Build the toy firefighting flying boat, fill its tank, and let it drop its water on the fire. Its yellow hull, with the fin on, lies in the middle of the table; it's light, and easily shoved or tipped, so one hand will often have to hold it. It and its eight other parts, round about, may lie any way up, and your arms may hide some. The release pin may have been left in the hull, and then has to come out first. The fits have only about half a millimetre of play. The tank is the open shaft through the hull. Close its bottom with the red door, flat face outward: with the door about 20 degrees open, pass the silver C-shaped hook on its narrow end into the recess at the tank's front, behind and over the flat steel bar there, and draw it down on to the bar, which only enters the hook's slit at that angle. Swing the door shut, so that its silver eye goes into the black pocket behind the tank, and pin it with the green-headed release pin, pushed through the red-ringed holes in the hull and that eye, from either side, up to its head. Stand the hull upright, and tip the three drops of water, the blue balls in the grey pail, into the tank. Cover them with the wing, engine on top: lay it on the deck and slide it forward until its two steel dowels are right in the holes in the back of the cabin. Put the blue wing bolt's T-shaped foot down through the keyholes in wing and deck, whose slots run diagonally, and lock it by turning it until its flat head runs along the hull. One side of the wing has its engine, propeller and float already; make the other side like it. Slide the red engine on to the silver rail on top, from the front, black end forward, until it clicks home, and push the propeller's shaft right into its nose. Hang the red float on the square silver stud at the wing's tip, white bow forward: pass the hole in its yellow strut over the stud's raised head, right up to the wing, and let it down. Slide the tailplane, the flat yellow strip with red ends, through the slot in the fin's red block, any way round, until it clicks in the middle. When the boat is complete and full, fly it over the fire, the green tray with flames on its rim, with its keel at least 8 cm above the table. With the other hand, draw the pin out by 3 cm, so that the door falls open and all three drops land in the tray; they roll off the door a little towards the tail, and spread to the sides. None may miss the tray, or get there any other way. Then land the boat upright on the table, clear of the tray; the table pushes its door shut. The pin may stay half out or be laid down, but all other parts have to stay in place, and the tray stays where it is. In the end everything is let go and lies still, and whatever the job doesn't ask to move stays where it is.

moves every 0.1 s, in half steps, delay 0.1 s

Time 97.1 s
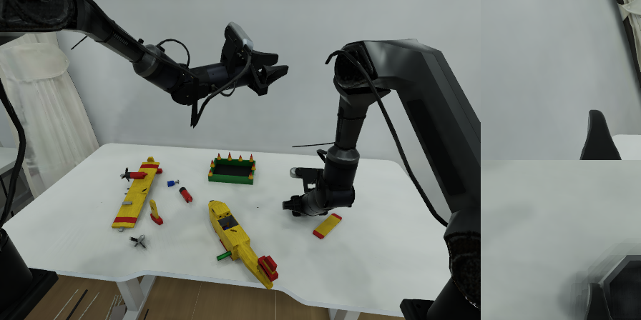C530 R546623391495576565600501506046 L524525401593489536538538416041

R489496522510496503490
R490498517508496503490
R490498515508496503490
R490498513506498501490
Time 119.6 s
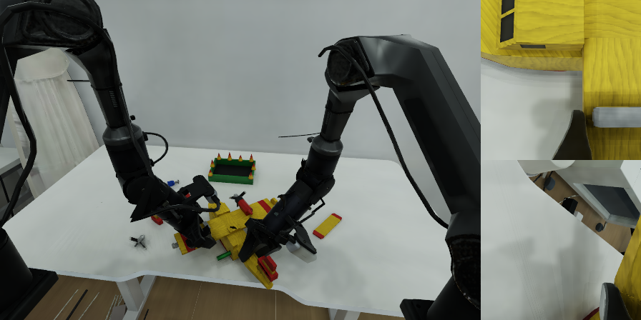C530 R503617339438571467438429467030 L481612354545586524548499412060

L497502492
L497502494
L497502494
L497502494
L497502494
L497502494
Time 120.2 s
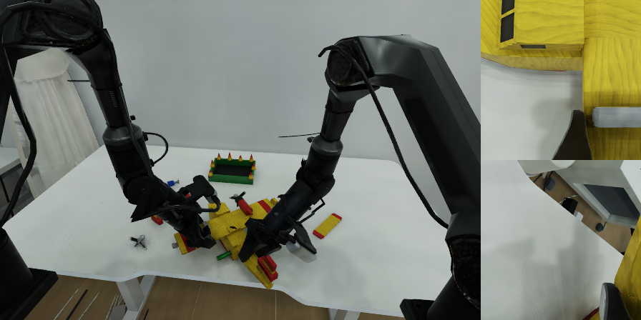C530 R503617339438571467438429467030 L481612354545586524548499412060

L497502494498502500514
L497502496498502500512
L497502496498500500510
hold
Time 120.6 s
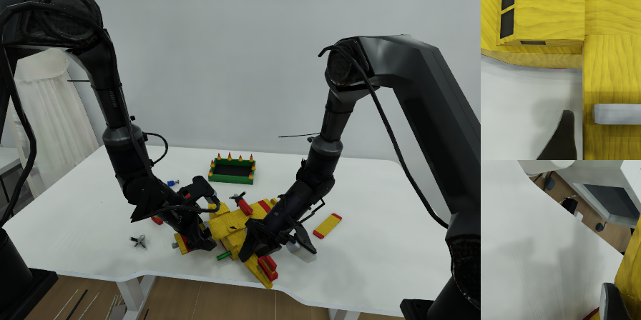C530 R503617339438571467438429467030 L480612354545586524549499413071

hold
hold
L496492499
L490482497
L481466492
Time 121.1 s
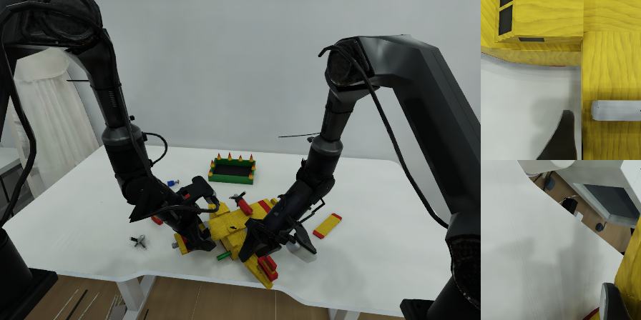C530 R503617339438571467438429467030 L480612353545587523548499412071

L476452489
L478458489
L483468492
L491482495
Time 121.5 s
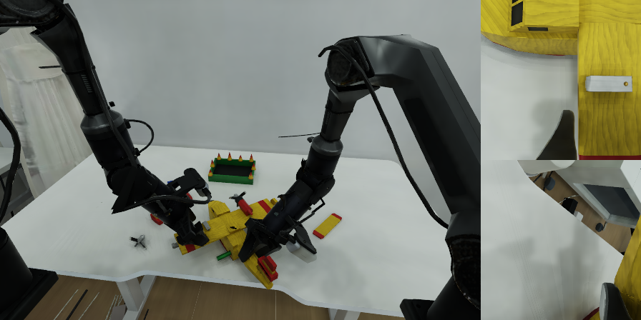C530 R503617339438571467438429467030 L476605352545586523548498412071

L496490499
L500496500
hold
L500496502
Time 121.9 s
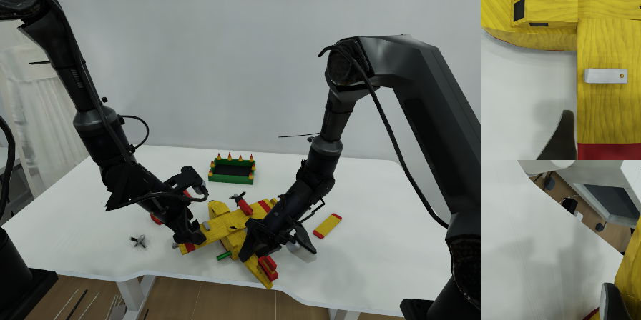C530 R503617339438571467438429467030 L476604351545587523548498412071

hold
hold
hold
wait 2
L502494516504500497460
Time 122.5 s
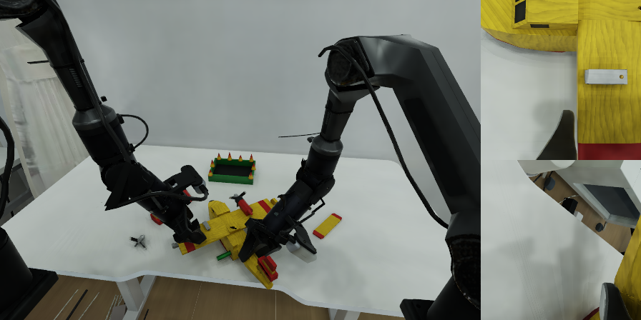C530 R503617339438571467438429467030 L476604351545586523548499412071

L504490530505498493460
L503482554509498489467
L504474576512498484486
L509476565512500486495
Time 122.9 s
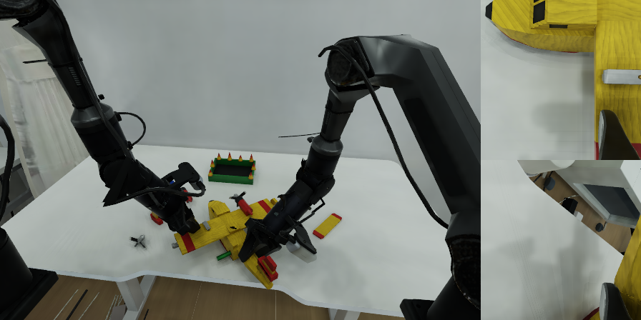C530 R503617339438571467438429467030 L474603357546585526550499413024

L507476570512500486500
L504478576514500484500
L504482574512500484500
L500490577512502486500
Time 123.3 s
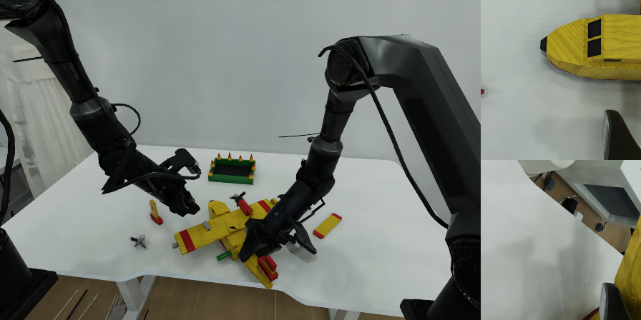C530 R503617339438571467438429467030 L473600369551580531551501414023

L496498579512502486500
L497500571510502487500
L491502572510502487500
L486504576512502486500
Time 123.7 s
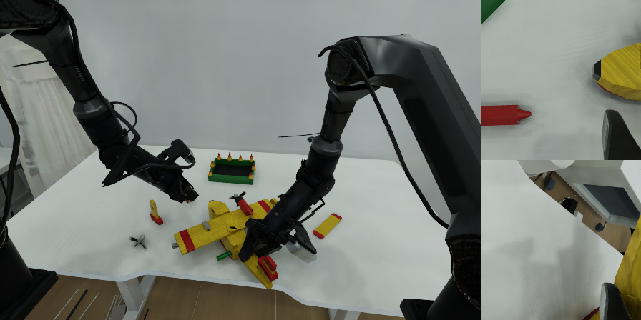C530 R503617339438571467438429467030 L470600380555576535551503414023

L487504568510502487500
L479506567510502487500
L473508568510504487500
L476506560510504487500
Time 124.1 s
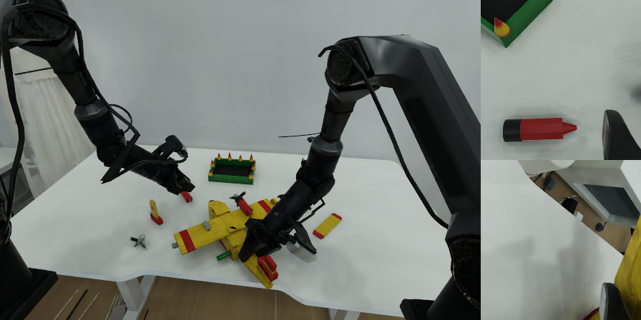C530 R503617339438571467438429467030 L465602391559571538551504414023

L465508559510504487500
L459510558510504487500
L464510551508504487500
L456512546508502487500
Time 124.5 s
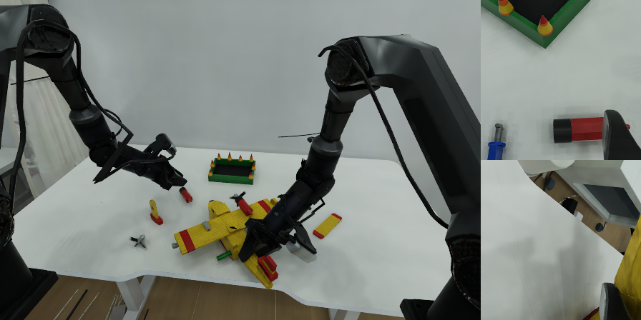C530 R503617339438571467438429467030 L457605400563566541550506414023

L449514545508504487500
L457512538508504487500
L453518538508504487500
L452522536506504487500
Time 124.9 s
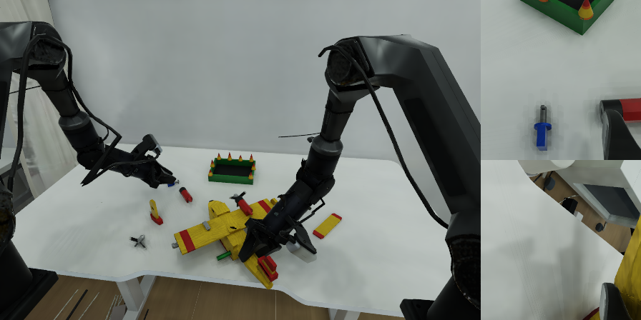C530 R503617339438571467438429467030 L448608406566562543550506414023

L458522534507504489500
L461522527505504489500
L471520522505504489500
L478518519505504491500
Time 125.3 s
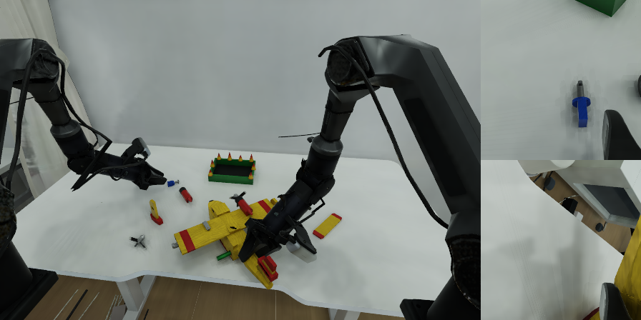C530 R503617339438571467438429467030 L440612410569558543549506413023

L484514516505504491500
L488512514503502494500
L491508511503502494500
L493506509503502494500
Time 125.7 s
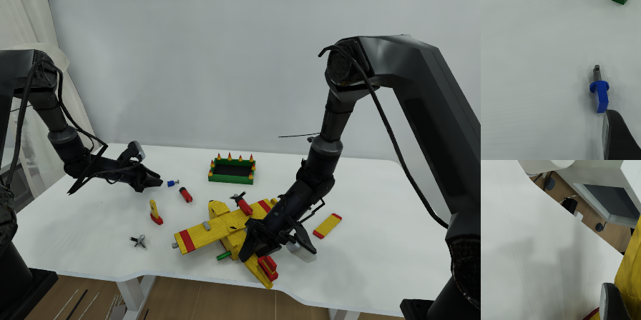C530 R503617339438571467438429467030 L437615412570557543548506413023

L493506509503502494500
L493506509503502494500
L491506509501502494500
L497504506501502494500
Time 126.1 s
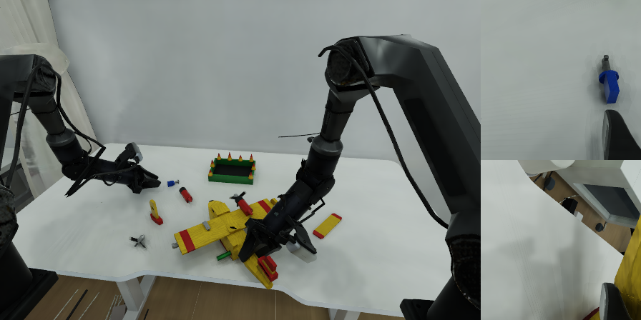C530 R503617339438571467438429467030 L435617413571556543548506412023

L501500504501500494500
L504498503501500494500
L506498503503500494500
L504498503
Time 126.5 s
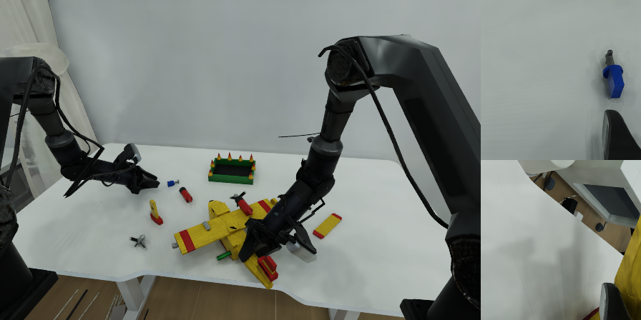C530 R503617339438571467438429467030 L435617413572555542548505412023

L504498503
L503496506
L501496506
L501498504
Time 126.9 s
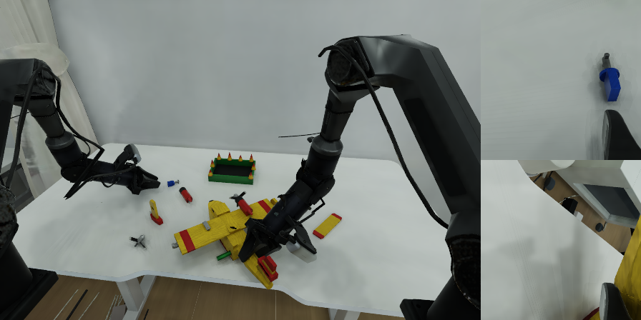C530 R503617339438571467438429467030 L435617413573553543548505412023

hold
hold
hold
hold
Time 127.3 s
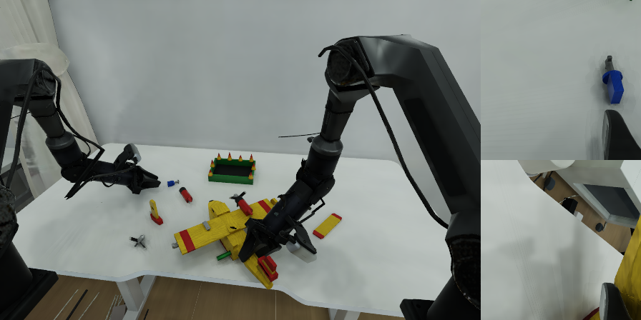C530 R503617339438571467438429467030 L435617414573553543548505412023

L513510508496500501500
L524518515
L529522518494498501500
L526520513494496501500
L519520510494496503500
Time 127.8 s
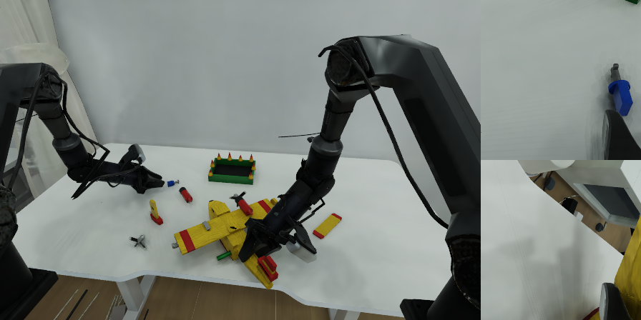C530 R503617339438571467438429467030 L439619416573553543548504413023

L515518508496498503500
L513518508
L511516509
L511514507
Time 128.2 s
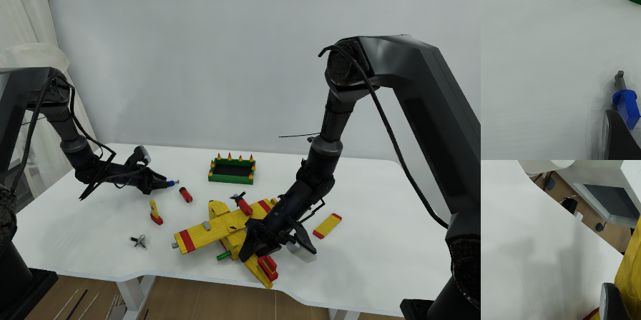C530 R503617339438571467438429467030 L441621417573553543549504413023

L513514506
L513514506
L509512505
L504510503
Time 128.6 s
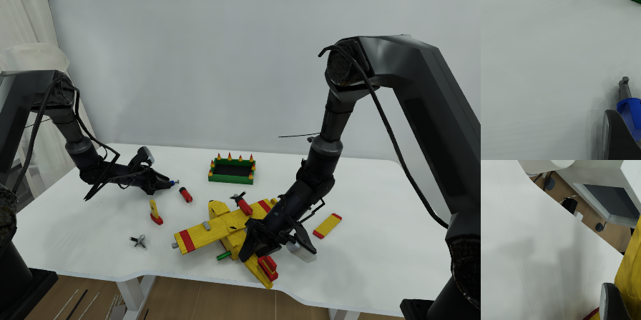C530 R503617339438571467438429467030 L443622418573553543549504413023

L500508502
L500506500
L500506500
L500506500
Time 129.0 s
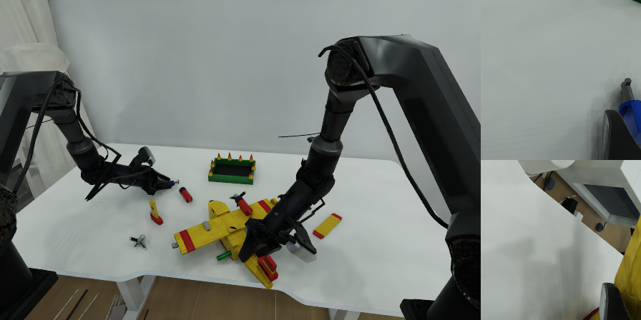C530 R503617339438571467438429467030 L443622419573553543549504413023

L500506500
hold
hold
hold
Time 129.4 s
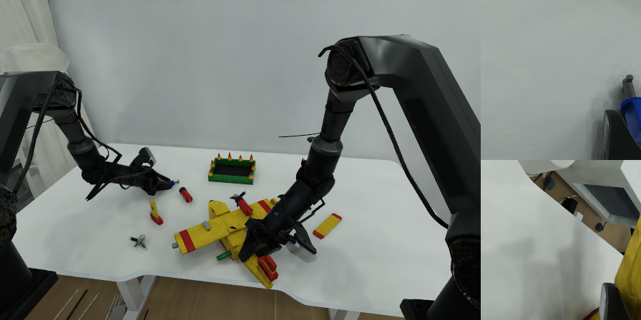C530 R503617339438571467438429467030 L443623419572554543549503413023

hold
L500500498498500500477
L500500498500500500477
L500500500500500500491
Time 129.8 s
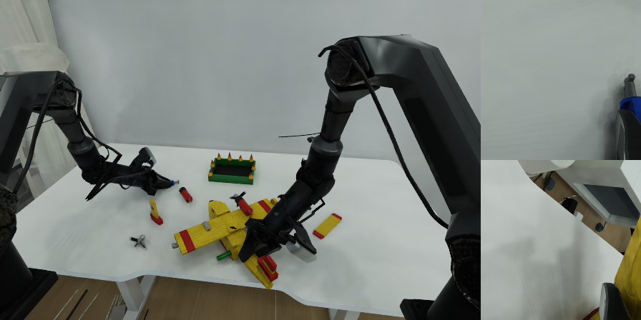C530 R503617339438571467438429467030 L443623419572554543549503413006

L502498500500500500494
L502500498500500500494
L502500498500500500494
L500500500
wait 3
L500492498
L500484498
L500470502498496502494
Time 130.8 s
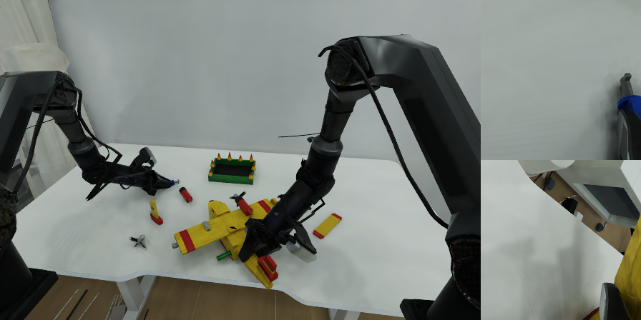C530 R503617339438571467438429467030 L443623418572555543549503413006

L501458508496492501494
L505458520494484501494
L506466529490476501494
L506474533488468500494
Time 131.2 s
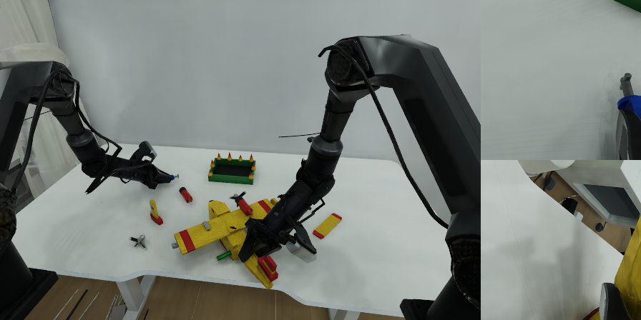C530 R503617339438571467438429467030 L444617421568557546555501416007

L506478533486464500494
L506480529486462498494
L506480528486462498494
L505478524485462496494
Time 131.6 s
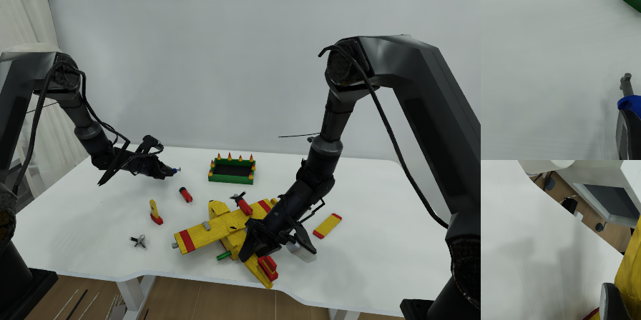C530 R503617339438571467438429467030 L445615426558561554570496429007

L505478522485464496494
L506478517483464494494
L506480513483464492494
L507480507483464492494
